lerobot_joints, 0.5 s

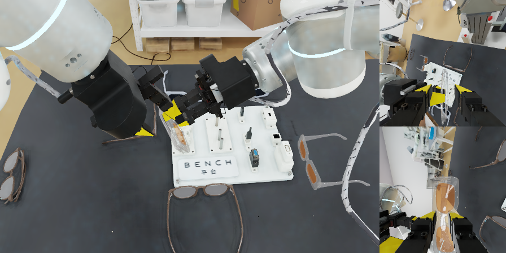R joints 35 -46 -13 93 44 30 -14, 520 64 232, -32 87 -37, 13 -35 -93, 22. L joints 24 -19 -46 119 44 39 113, 471 86 282, 18 -49 -85, -30 80 -52, 43. Camera 110 35 685, 65 -1 -76, -1 -100 0
{"right_j1.pos": 35.2, "right_j2.pos": -45.5, "right_j3.pos": -13.1, "right_j4.pos": 93.3, "right_j5.pos": 44.2, "right_j6.pos": 30.1, "right_j7.pos": -14.0, "right_grip.pos": 26, "left_j1.pos": 24.1, "left_j2.pos": -19.3, "left_j3.pos": -46.1, "left_j4.pos": 119.2, "left_j5.pos": 44.3, "left_j6.pos": 38.5, "left_j7.pos": 113.2, "left_grip.pos": 51}

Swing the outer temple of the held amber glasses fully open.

{"right_j1.pos": 35.2, "right_j2.pos": -45.6, "right_j3.pos": -13.0, "right_j4.pos": 93.3, "right_j5.pos": 44.2, "right_j6.pos": 30.1, "right_j7.pos": -13.9, "right_grip.pos": 0, "left_j1.pos": 23.4, "left_j2.pos": -20.8, "left_j3.pos": -45.6, "left_j4.pos": 118.6, "left_j5.pos": 44.8, "left_j6.pos": 38.4, "left_j7.pos": 113.0, "left_grip.pos": 52}
